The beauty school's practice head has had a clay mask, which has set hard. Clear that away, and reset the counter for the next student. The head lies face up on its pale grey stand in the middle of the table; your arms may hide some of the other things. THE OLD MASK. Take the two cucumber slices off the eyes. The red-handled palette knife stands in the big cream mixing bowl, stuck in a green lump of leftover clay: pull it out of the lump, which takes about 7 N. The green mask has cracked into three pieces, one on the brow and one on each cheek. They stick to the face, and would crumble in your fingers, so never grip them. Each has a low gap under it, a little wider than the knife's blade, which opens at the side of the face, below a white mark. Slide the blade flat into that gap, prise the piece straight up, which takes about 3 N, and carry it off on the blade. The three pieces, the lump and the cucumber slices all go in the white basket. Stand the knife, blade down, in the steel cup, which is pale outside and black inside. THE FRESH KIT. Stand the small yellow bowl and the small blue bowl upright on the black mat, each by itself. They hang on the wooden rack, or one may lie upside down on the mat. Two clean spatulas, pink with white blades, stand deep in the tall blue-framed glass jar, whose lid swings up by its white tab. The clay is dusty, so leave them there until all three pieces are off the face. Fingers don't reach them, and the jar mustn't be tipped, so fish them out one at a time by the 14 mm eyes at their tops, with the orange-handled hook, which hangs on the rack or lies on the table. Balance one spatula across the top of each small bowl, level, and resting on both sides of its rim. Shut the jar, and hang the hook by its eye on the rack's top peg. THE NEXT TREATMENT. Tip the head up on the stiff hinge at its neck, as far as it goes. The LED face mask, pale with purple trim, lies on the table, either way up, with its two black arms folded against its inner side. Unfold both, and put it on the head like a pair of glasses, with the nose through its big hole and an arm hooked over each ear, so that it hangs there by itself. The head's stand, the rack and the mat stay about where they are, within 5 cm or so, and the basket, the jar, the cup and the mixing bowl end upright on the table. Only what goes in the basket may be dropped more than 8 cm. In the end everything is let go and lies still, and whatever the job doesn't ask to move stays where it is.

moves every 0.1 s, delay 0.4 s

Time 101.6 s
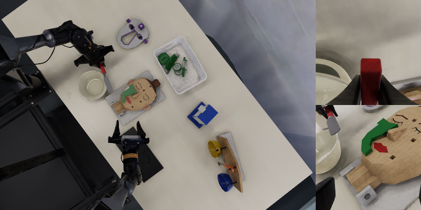C587 R476771243487547587593535495080 L445779306518594470591495540014

L505507501498493502490
L505505497499496501490
L506505495
L507505493
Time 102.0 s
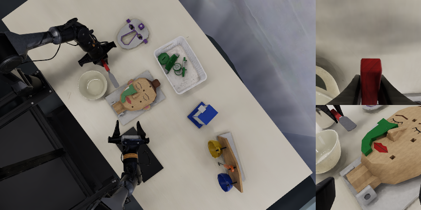C587 R476771243487547587593535495080 L446782308517593469587501550014

L507505492499498499490
L506503494
L503502495
L501501496
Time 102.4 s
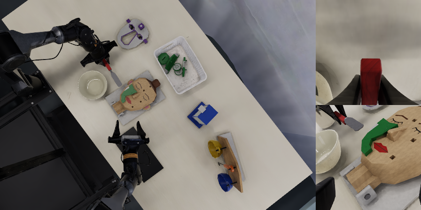C587 R476771243487547587593535495080 L447784308517593469584503554014

L500501496
L500501496
L500501496
L499501497
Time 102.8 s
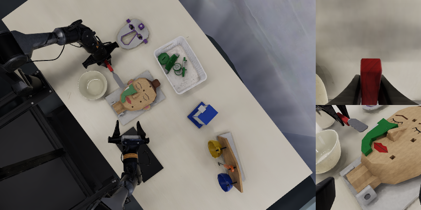C587 R476771243487547587593535495080 L449785307518593469583502555014

L499501498
L498501498
hold
hold
hold
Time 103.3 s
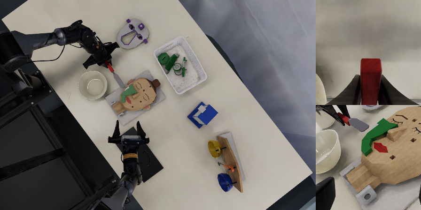C587 R476771243487547587593535495080 L449785306519593469583502556014

hold
hold
L503500501
L506500501
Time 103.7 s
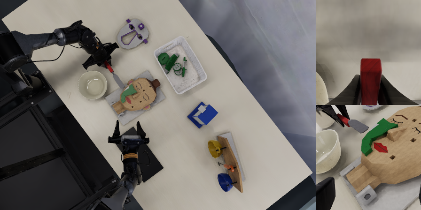C587 R476771243487547587593535495080 L449785306518593468583503556014

L507500501
L510500502
L511499503
L510499503
L507499502
L504499501
L503499501
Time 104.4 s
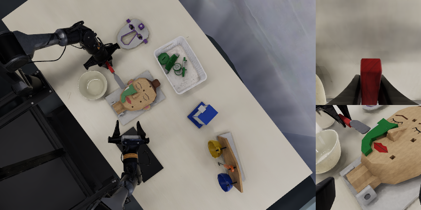C587 R476771243487547587593535495080 L451786306518593468583503555014

L503499502
L503499502
L502499502
hold
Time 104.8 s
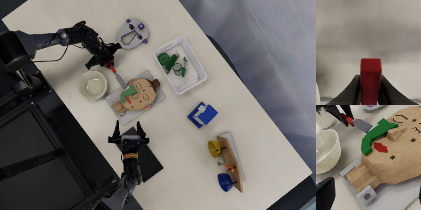C587 R476771243487547587593535495080 L452786306518593468583503556014

hold
hold
hold
hold
L500500498
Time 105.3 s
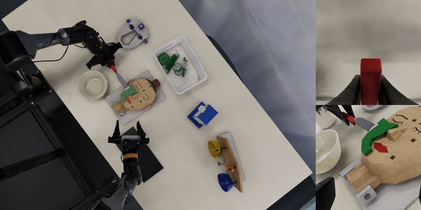C587 R476771243487547587593535495080 L453786306519593469583502556014

L501500497
L502500496
L503500495
L504500494
L505500494
L506501493
L507501493
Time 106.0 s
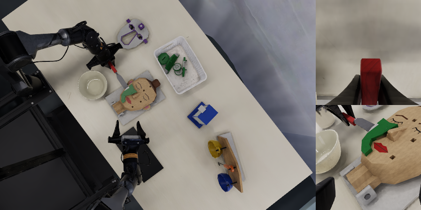C587 R476771243487547587593535495080 L453786305518593468583503556014

L506501495
L507500496
L507500495
L506500496
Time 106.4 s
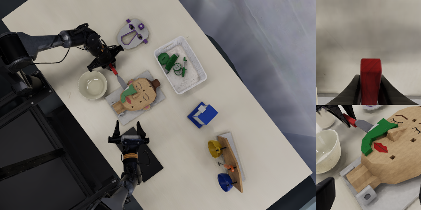C587 R476771243487547587593535495080 L454786303517593468583504555014

L507500496
L507500495
L507500495
L507500495
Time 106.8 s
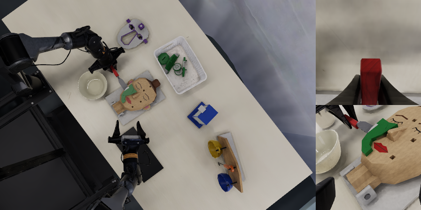C587 R476771243487547587593535495080 L455786301517593468583504555013

L507500495
L506500496
L505501497
L504501499
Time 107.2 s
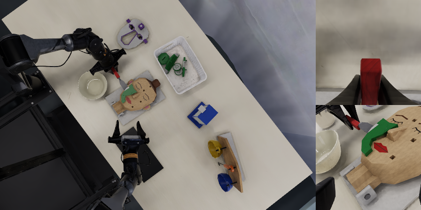C587 R476771243487547587593535495080 L456786299517593468584504555013

L504500500
L503500500
L503501500
L503500500
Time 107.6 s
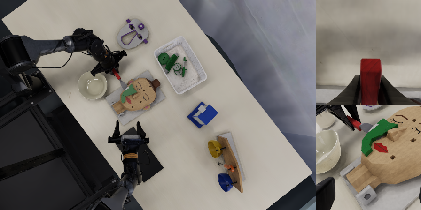C587 R476771243487547587593535495080 L457786298517593468584503555013

hold
hold
hold
hold
hold
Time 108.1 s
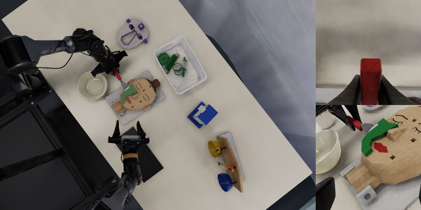C587 R476771243487547587593535495080 L458786298518593468583503555013

R514496499501504497490 L499498500
R527493497502509494490 L499495500500501500490
R538490497503512492494 L500493501501501501490
R543488497503514491500 L500491501
R544487497503514490500 L499489501
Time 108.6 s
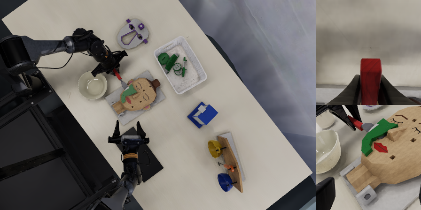C587 R477771243487547587593535495076 L458786298518593468583503556014

R545487496503514490500 L499488501502501500490
R545487496503514490500 L500486501
R545487496503514490500 L500485501502501500490
R544486496503515490500 L503479502
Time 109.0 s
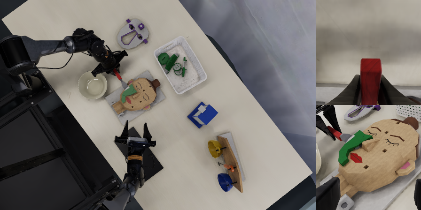C587 R487769242500546589594530485070 L458785298517593469583504556014

R544486495503515490500 L507475505501500499490
R545487494502515490500 L509472506500500498490
R545487494502515490500 L509471507499499498490
R545489494502514491500 L513472510500498497490
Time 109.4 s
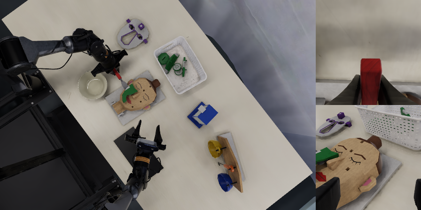C587 R502765240519542589593521470070 L458782299517594470582503556014

R545490494502515491500 L516474514500497497490
R544489494502515491500 L523480518501495496490
R544488494503515491500 L527487521501494496490
R544486494503514491500 L530495523501493497490
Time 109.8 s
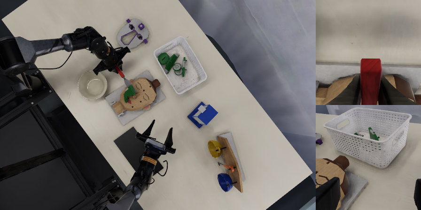C587 R514761239535537586590513458070 L463775299520593469582501557014

R544486494503514491500 L531498524502493497490
R544485494504514490500 L532499524502492496490
R544485494504515490500 L532498525502492496490
R531489494503510493500 L533498526502492496490
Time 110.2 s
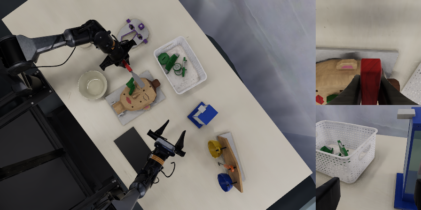C587 R527758237550532580583507445070 L472769304527592471578496562013

R517492495502506495500 L534497527503491495490
R507495497501503497500 L534497528503491495490
R503496498 L534497528503491495490
R503496499 L534497528503492495490
